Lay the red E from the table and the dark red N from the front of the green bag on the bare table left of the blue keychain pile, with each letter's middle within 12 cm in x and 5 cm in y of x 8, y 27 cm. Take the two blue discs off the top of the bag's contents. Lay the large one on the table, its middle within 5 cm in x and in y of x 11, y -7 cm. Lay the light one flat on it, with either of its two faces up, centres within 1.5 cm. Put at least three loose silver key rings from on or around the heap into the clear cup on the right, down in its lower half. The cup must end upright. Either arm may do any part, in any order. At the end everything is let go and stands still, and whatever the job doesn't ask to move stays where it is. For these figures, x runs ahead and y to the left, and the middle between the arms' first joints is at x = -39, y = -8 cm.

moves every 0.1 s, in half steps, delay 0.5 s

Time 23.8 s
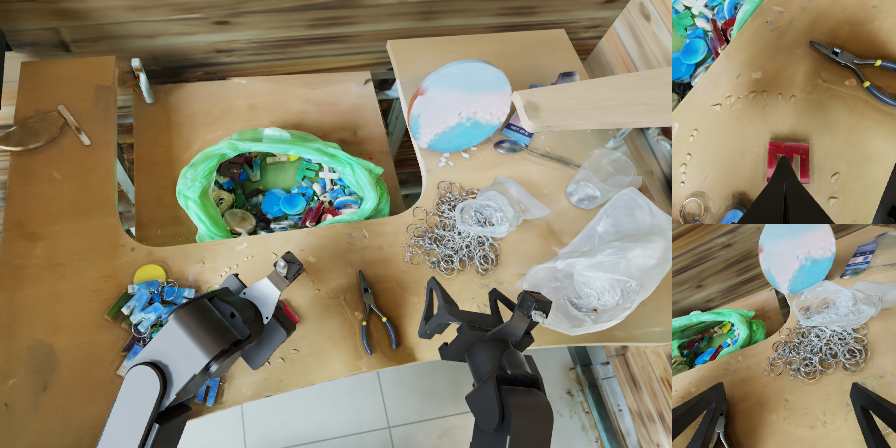C563 R558651304491536593595531498099e566666189 L496662298541581542571501429000e437655217

hold
L500506500500500500540
L500512500500500500540
L500520500498500500540
L500522500498500500531e476490504
L498524500498500500518e469488505
L496524496500504504506
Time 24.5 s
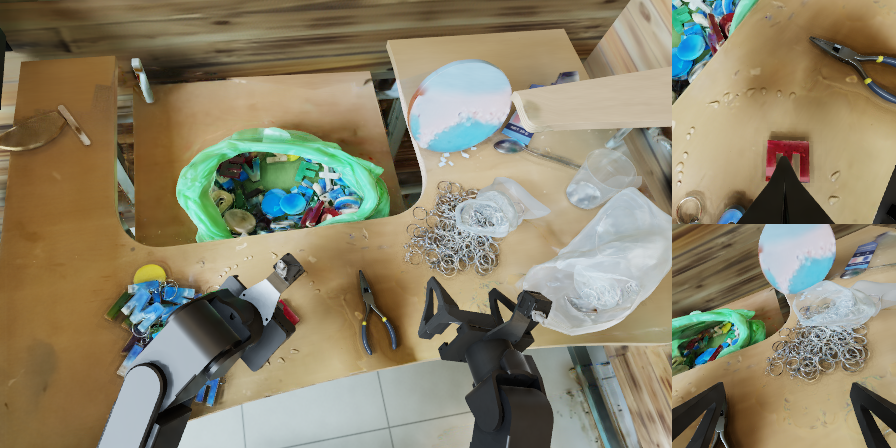C563 R558651304491536593595531498099e566666189 L496663298541581542571501429021e437655216

L490514503
L492508503
L492512503
L490516501e473488505
L490520499e471488505
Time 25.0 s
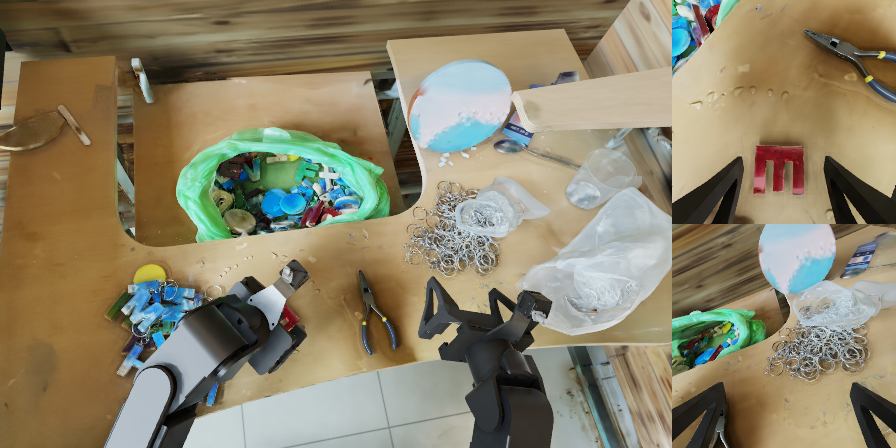C563 R558651304491536593595531498099e566666189 L497667297542581541570500429062e436655216

L488520499
L494506503
L496500502
L496500502
L496500504
